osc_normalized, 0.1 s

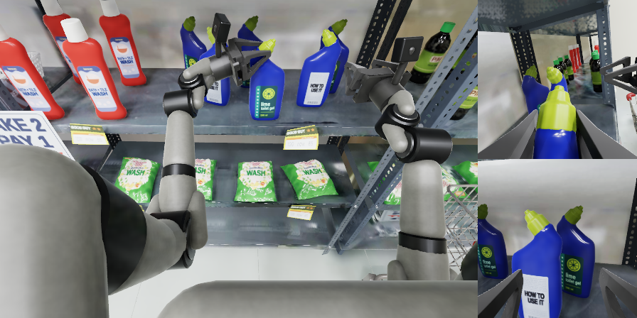R 611 -232 178, 97 18 14, 18 -98 1, 67. L 647 -1 198, 30 -93 23, -92 -34 -19, 33. Base. Camera 66 60 419, 70 0 -71, 0 -100 0

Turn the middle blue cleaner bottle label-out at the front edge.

[0.000, 0.000, 0.000, 0.000, 0.000, 0.000, -0.49, 0.001, 0.000, -0.008, 0.000, 0.000, 0.000, 1.00, 0.000, 0.000, 0.000]
